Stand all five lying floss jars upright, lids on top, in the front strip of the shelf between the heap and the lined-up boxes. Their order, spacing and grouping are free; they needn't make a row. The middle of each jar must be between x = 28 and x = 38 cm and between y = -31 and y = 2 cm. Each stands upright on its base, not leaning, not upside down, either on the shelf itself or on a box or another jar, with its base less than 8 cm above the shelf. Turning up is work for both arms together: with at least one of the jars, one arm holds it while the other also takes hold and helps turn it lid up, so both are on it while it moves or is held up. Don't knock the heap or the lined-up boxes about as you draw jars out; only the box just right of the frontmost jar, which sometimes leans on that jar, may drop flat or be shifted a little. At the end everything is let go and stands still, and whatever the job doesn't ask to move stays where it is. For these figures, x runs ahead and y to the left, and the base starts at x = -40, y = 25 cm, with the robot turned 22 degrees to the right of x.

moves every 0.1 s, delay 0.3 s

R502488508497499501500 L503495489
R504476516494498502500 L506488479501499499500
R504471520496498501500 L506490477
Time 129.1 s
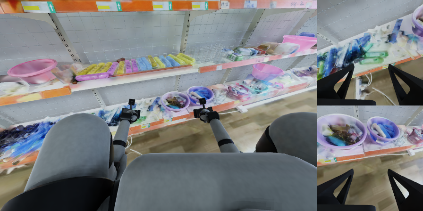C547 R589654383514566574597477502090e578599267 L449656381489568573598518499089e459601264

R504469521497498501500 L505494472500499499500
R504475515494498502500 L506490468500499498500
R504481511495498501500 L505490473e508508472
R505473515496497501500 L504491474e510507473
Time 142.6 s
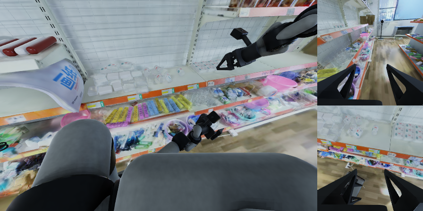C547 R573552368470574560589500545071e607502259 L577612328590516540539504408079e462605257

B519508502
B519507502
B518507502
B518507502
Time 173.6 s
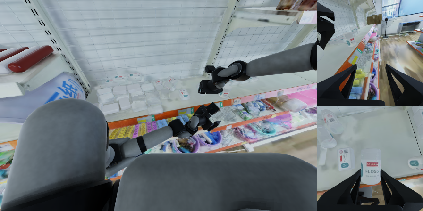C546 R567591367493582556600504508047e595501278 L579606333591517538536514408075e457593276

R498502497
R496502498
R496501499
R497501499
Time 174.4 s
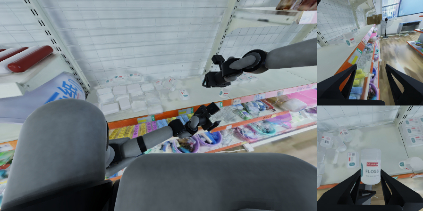C546 R567579365490577563599504511047e597496270 L579606333591517538536514408075e457593276

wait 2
R511493504506495501490
R521486509511490501490
R533481510514489502490
R534477513515489502490
R533478512515490502490 L500488511495501497500
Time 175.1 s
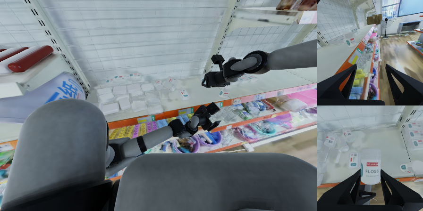C546 R567579366486575564599505516047e598496269 L579606333591517538536514408075e457593276

R530483509513491503490 L500478521491502494500
R521489505509494503490 L499477522492501494500
R520493503508495502490 L502473519492502494500
R516492503509493502490 L502472520489503494500
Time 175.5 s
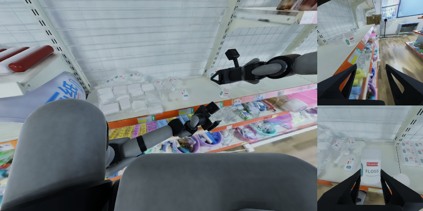C546 R578571370469559575593503536047e603497261 L579605335592517537536509407075e458593277

R519492503509493503490 L500467526490502493500
R520495501509494504490e511511496 L501465526490502493500
R517496501509493504490e510512498 L503468523489503494500
R516496501509494504490 L502470524489503494500
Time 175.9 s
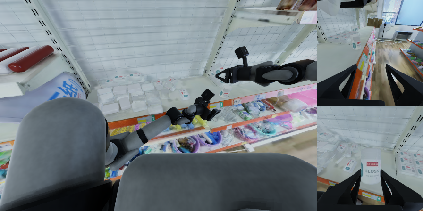C546 R582568372459549577589502546047e605499259 L578598342593515533534495406075e459593280

R515495500509494504490 L501468523489503494500
R512494500509493504490 L502468523488503494500
R512496500509493504490 L502467522489503494500
R511497500508495504490 L502465520489503494500
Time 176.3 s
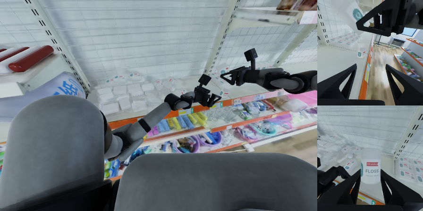C546 R587567371448537577583501556047e609503258 L578587353595511529531478407075e464590285

R510498499506496504490 L502464519489504494500
R510496500506496504490 L502464519489504494500
R509495502504499502490 L507464515490504495500
R508497502 L512462512490504495500
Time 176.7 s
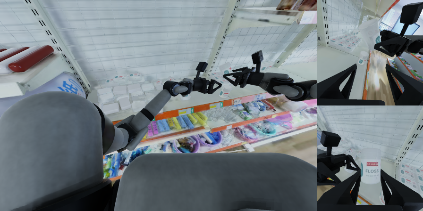C546 R589566370436523574575498566047e611508261 L577574363597509524525459413075e470585292

R505497502 L514463510491503495500e527481514
R505496503 L523474509494502497500e528482511
R505496503 L534487507497501499500
R505496502 L524494503
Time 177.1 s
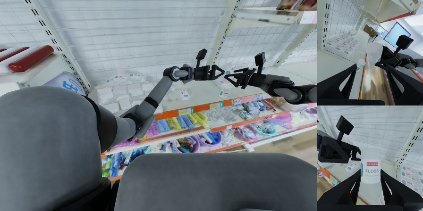C546 R591566370433518572573498568047e611510262 L579564370598506519519446418075e476579298

R505496502 L517493501501500499493
R503497502 L517494503501500499493
R502497502 L513496503500500500460
R501498501 L506493499501501499462
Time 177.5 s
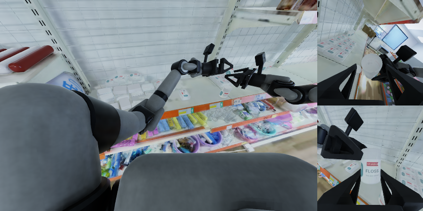C546 R591566370433518572573498568047e611510262 L588559373598505517517440422075e486573302

L501494500501500499476
L500496501501500500483
L500496501501500500483
L500496501501500500483
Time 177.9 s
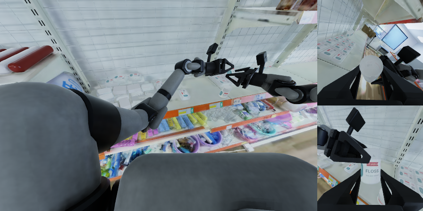C546 R592565370434518573574498567047e611510262 L592559373598505517516440422048e489571303

R498500501506499505490 L501496500507500505490
R497500502512499511490 L501497499513500510490
R497503501514500513490 L501498498515500513490
R495506501513499513490 L500501498514500513490
R495505502513499513490 L500499499515499514490
R495504502514499514490 L501499498515499514490
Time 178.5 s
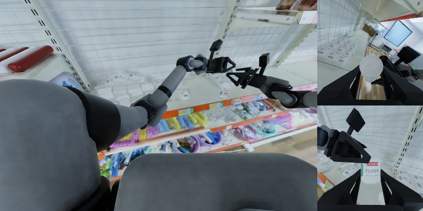C546 R592564371434503575575496566047e612514265 L593557373598511517521451415048e488568304

R495504502514499514490 L501500498515500514490
R495504502514499513490 L501500498515500513490
R494504501513499513490 L500500498515500513490
R494503501513499513490 L501500497515500513490
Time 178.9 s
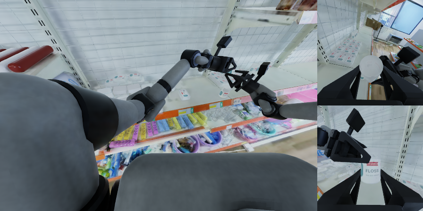C546 R592564372435475572575496566047e613526271 L594557373594525522528474408048e486562306

R495504500507499508518e501527503 L500500498509500509490
R496505500501499503518e502513499 L499501499503500503490
R497504498499499501515
R502502499
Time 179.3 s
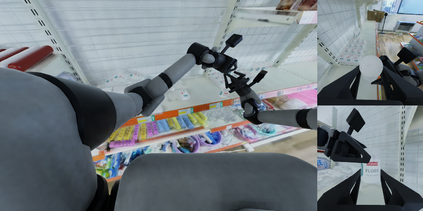C546 R591563373441453566576496565047e613539276 L594557372590535527530496405048e485557308

hold
hold
hold
R508507490496500498505 L500506499500498500490
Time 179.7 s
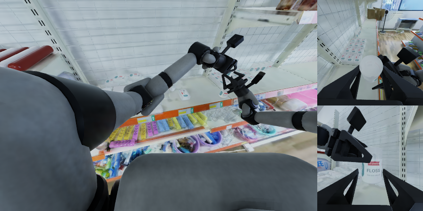C546 R590564373441450564575496566063e614542276 L594557372589537528530499405048e484556308

R517514480494500495505 L500512499500496501490
R523519473492500493500 L500517500499495500490
R517504471490497493500 L500522501499492500490
R508487470488495494500 L501528499500490500490
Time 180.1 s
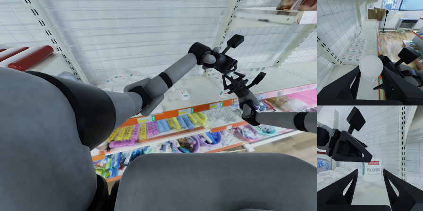C546 R591565371441452565575497566066e615540274 L594558372588537530532500405048e484557308

R507473474491495494500 L501529498500491500490
R506465482493497494500 L504527498500493498490
R499466484492496495500 L505527500500494498490
R494465484491495496500 L505532500500494499490
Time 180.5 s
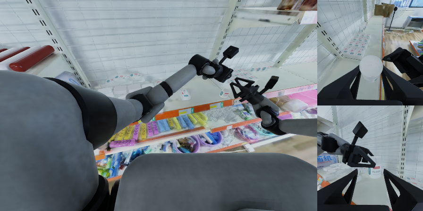C546 R596569361435467568572502569068e618532265 L593568372584539538541500409048e484562306

R487466495491496495500 L504533502499496500490
R480470504490497494500 L504530502
R475475507490496495500 L505524502e508510493
R473481511492496495500 L506519500e508509493
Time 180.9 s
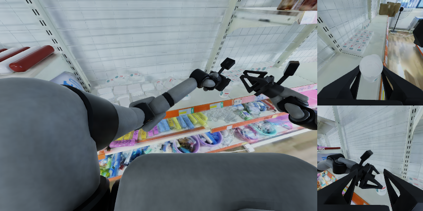C546 R596555354429481567568507573068e618515252 L594581371581538546549500413048e486570302

R473486517493497495500 L506517499
R469486521493497495500 L506515499
R475490513496497497500 L504508499
R477492513497497497500e503502508 L504506498
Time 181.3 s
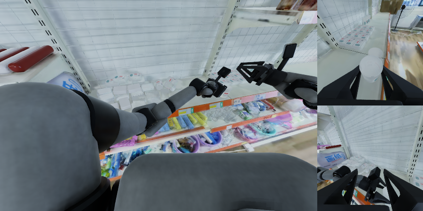C546 R587548357425496566565514574068e616508247 L595591372580538546550500414048e488574300

R476497518494498496500e503504512 L503504500
R471499521492498496500 L504506499
R480505512494499497500 L503505499
R479499515497498497500 L503502498500500500517
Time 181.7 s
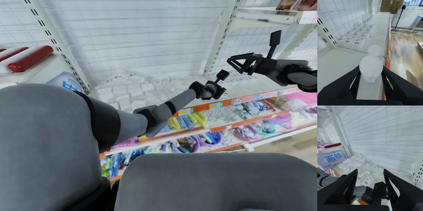C546 R577542364423504564563515576068e616508249 L596594373580538547551500414048e488575299

R478495521496499496500 L503499499500500500517
R469495525495498495500 L503499499500500500514
R478497516497498497500 L502500499
R481500516496499496500 L493497496
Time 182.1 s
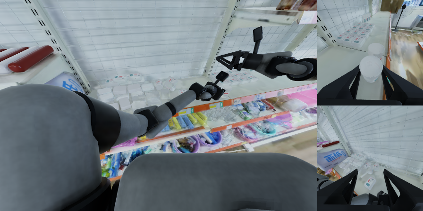C546 R568544370422513561563520575068e615509255 L596596373580538547550500414055e489575299

R480504520493500494500 L486492492
R470501524494498494500 L481487489
R476497515497497497500 L486496494
R480505514495498495496 L484499489500501500507
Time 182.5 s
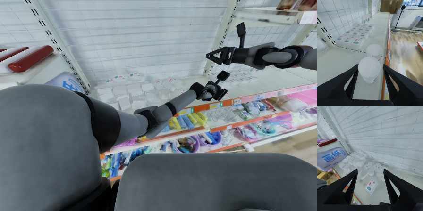C546 R559545377422522559562523575068e614510263 L596594371580537546550500413063e488575299

R480512518492500492500 L481495481501502499507
R473510521492499492500 L478492477502502499500
R469513515491497492500e483508531 L484498473503503498500
R476520512490498491500e483508529 L488504467505504497500e476518482
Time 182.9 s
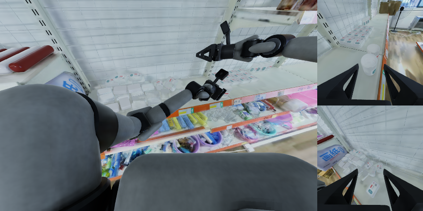C546 R551547383422532554562526574065e610511273 L591590367581536546549501413067e481578298

R483522510491499492500 L491507469505504496500e480518481
R488530505490499491500 L493505470506504496507
R489531501490499491500 L495505467507506495507
R491528500492499491500 L497505467506506495500
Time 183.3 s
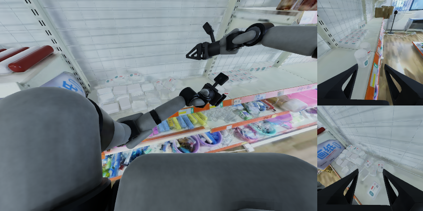C546 R541551388425545548563527573064e604513283 L586588356584531544545504411068e472583294

R493532498492499490500 L487507474505504497500
R495533497492500490500 L481506478504503498500
R496532496492500491500 L480505481503502498500e476506482
R497520498495500494500 L487506489e487506486
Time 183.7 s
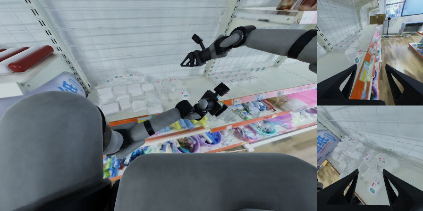C546 R536565389431561538565530570064e597515290 L584590342589520540539510408074e464587287

R499517499496500494500 L495503494
R501517499496500494500 L499499498
R500518498496500494500e495507507 L500496499
R499515498497500495500e496507506 L499497500
